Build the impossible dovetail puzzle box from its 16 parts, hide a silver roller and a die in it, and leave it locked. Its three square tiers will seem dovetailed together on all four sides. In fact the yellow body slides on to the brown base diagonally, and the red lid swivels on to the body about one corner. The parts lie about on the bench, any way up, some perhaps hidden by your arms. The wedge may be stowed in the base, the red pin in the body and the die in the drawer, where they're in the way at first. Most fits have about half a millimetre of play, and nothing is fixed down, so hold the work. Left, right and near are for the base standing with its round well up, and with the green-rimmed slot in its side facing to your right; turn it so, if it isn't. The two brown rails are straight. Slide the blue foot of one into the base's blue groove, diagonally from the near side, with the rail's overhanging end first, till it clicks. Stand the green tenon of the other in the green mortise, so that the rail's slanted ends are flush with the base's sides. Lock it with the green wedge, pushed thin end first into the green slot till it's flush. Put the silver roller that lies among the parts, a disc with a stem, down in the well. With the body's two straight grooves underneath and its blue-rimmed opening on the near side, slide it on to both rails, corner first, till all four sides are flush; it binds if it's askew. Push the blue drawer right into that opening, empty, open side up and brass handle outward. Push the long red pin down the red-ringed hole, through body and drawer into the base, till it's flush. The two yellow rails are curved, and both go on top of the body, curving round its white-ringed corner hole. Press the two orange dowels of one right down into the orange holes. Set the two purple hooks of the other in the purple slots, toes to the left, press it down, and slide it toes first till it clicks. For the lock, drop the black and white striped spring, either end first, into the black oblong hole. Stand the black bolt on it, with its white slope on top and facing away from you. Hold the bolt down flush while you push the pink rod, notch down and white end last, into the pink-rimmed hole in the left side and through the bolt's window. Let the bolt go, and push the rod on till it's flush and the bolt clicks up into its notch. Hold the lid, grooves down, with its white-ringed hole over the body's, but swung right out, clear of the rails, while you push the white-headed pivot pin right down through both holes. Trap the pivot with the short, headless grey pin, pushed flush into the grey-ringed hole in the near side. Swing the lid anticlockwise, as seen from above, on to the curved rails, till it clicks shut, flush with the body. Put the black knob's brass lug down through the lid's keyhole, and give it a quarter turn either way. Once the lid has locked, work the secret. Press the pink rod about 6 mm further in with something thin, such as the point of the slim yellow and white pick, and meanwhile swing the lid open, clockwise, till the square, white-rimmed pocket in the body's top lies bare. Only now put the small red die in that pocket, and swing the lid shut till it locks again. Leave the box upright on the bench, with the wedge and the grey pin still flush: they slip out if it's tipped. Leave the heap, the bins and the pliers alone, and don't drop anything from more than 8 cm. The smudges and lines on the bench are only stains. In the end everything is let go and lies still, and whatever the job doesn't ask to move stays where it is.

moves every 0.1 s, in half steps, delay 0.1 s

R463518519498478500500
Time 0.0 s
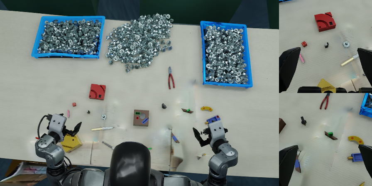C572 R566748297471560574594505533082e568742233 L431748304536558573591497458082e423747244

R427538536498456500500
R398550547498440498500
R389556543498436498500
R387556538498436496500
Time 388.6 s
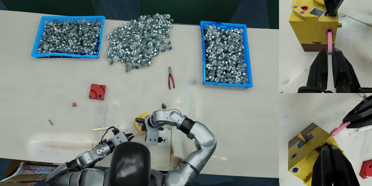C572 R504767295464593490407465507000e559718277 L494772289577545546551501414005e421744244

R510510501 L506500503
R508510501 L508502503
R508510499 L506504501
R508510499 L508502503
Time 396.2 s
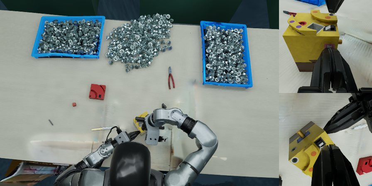C572 R504762295465593490406465507000e560715277 L502772293584523550551500414000e428751242

R500496502
R500496502
R500496502
R500496502
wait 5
R500488496489510509500 L476502502500494502500
R497478492479522518500 L452504504498490502500
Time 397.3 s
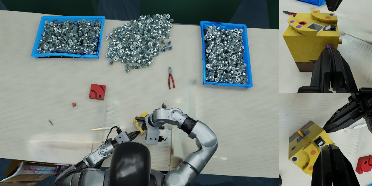C572 R504761295464593490407465507000e560715276 L501772293583523550552500414000e427751241

R497478490464538531500 L428508528494474504500
R495484490457546540500 L420506553490462503500
R501486494454552544500 L412512572486452505540
R508484501455556542500 L406520574485450507540
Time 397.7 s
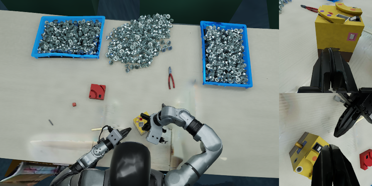C572 R504758293446582482418454535000e564716272 L490773299574527562564500423005e424747239

R517482509455558540500 L404522574485450509540
R523484512455558538500 L402524574485450509540
R535486515455558538500 L400522575485452509538
R544488516455560536500 L400522575485450509523
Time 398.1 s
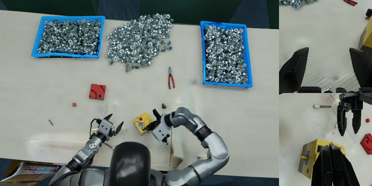C572 R508756294424563485448454572000e570718264 L474776312552535578584498445066e424747240

R554488518457562536500 L400524575485450507507
R562490517457562534500 L400524573485450507500
R573494514457564532500 L396524573485450507500
R579498511456564530500 L396524571483448509500
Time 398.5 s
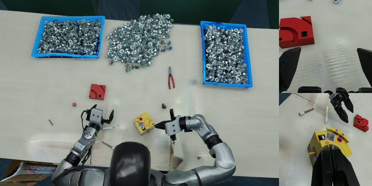C572 R518755297411545503488470595000e574717256 L458779325526542587596499471081e425748246

R577500506462558523500 L427520544489464507500
R570500502468550521500 L461516515492482503500
R554500499475536514500 L484508499496494500500
R540502499481526512500 L492502501
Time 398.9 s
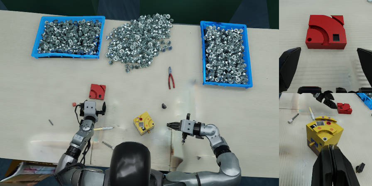C572 R531754298410536524522492597000e576713249 L448781332509548587599501489081e427750251

R526506498488516505500 L492502501
R520508496490512503500 L494500501
R514508495494506501500 L494500502
R510508495 L494500502
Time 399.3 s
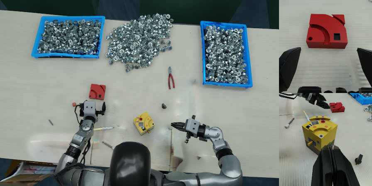C572 R534754298411533530531499595000e576712247 L448782332509548587599501489081e427750251

R508510495 L494500501
R506510496 L494498502
R506510496 L494498502
R505510494 L494498502
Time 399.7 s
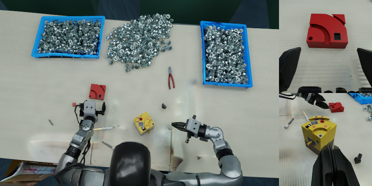C572 R535754298411533530532499595000e576712247 L448782332509548587599501490081e427750251

R505510494 L494498502
R505510494 L494498502
R505510494 L496500500
R505510494 L498500500
R504506496
R502504498
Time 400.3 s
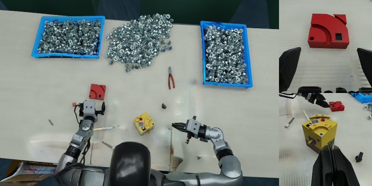C572 R535754298411534530532500595000e576712247 L448782332508549587599501490081e427750251

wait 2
L500512520
L501522536500502500500
L503526532
L500526522
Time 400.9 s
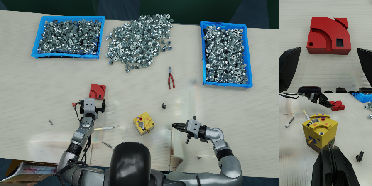C572 R535755298411534530532501595000e576712247 L448783337509548587600500490081e428751254

L502522522
L504512518
L503512516
L505510516
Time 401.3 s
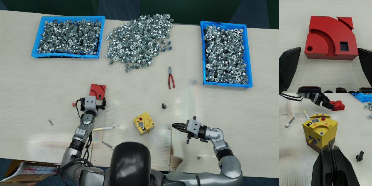C572 R535755298411534530532501595000e576712247 L448786340509549587600500490081e431752257

L506510520
L503508512
L503508510
L505506510
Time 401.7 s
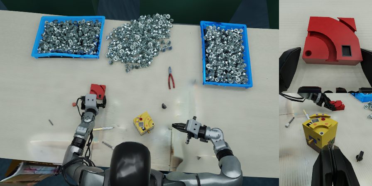C572 R535755298411534530532501595000e576712247 L448788342508549587600500490081e433752260

L507506513
L507506513
L505506514
L505504508
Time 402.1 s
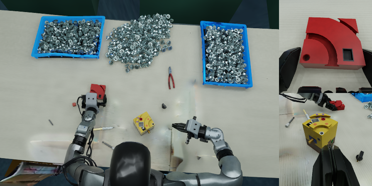C572 R535755298411534530532501595000e576712247 L448789344508549587600500490081e434752261

L504500504
L506498503
L506498503
L506498503
